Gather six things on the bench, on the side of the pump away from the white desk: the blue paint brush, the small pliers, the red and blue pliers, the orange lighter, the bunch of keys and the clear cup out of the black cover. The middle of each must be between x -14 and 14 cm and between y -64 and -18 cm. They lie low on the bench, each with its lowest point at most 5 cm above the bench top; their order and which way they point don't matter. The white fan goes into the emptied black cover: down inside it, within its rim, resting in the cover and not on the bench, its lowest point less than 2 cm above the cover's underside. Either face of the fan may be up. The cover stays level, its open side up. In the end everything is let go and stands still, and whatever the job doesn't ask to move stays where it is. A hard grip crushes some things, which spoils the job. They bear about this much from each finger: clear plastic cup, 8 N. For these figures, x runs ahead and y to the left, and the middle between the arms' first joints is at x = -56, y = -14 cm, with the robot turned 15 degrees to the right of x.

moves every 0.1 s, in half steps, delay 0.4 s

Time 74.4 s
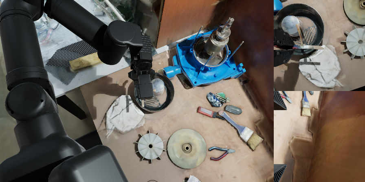C576 R609725204561558553565501424108e499714149 L508739315499599485401498488011e433651353

L563508468502490501490
L562512467500490500490
L562514470500488500490
L561516468500488500490
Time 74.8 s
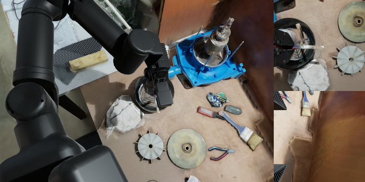C576 R609725204561558553565501424108e499714149 L521739309501599486402498480011e449653353

L559518467500488500490
L557522466500488500490
L559524467500490500490
L556528468500490500490
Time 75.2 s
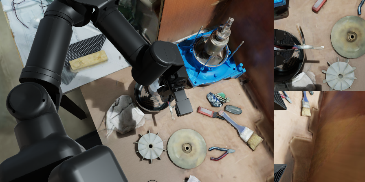C576 R609725204561558553565501424108e499714149 L534741302502599486404498472011e465656349

L555530470500488500490
L551536470500488500490
L550538471500490500490
L545544471499490502490
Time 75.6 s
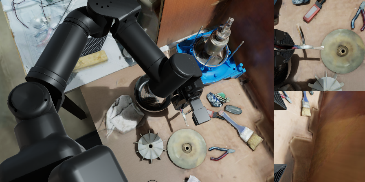C576 R609725204561558553565501424108e499714149 L546746296503599486407498464011e478662342

L545548475500490500490
L537556478502492501490
L530560481501494503490
L520556486
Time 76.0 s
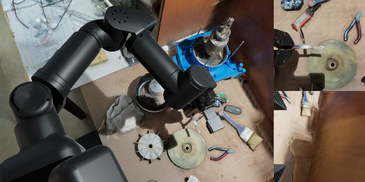C576 R609725204561558553565501424108e499714149 L556753290504599486410498457011e487668334

L510552494500496500490
L502540497
L499530497
L501514498500500500520
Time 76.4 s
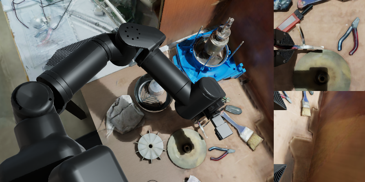C576 R609725204561558553565501424108e499714149 L563764286504599486412498453011e492674326

L501506498500500500520
L501502498500500500517
L500502500502500501506
hold
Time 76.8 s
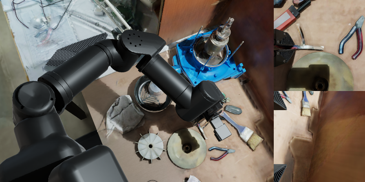C576 R609725204561558553565501424108e499714149 L563769286505599486412498452013e493677324

hold
hold
hold
L498452503500500500540
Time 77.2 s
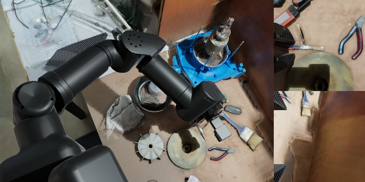C576 R609725204561558553565501424108e499714149 L564770285505599486412497452030e493677324

L497402505500500500540
L507426504500500496538
L506474501499502497520
L497500501499500502510
hold
